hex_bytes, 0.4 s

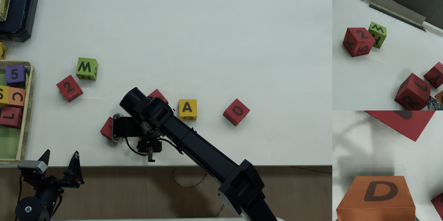R -48 1305 250, -13 99 -1, 1 1 100, 46. L -268 1252 185, 23 23 95, 89 -44 -11, 88. Camera 1361, 0 97 24, 100 0 0

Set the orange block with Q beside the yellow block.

7F07FC87780180D804B4E800800800800800800000
